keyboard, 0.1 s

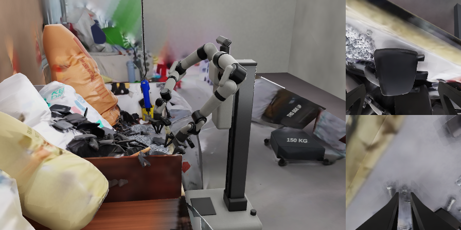R -95 799 1878, 0 100 1, -74 0 -67, 14. L -19 757 1513, -60 80 0, 40 30 -87, 89. Camera 816, 0 34 94, 100 0 0

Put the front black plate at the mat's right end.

R> d3 r6 w2 x1 L> a5 f7 w1
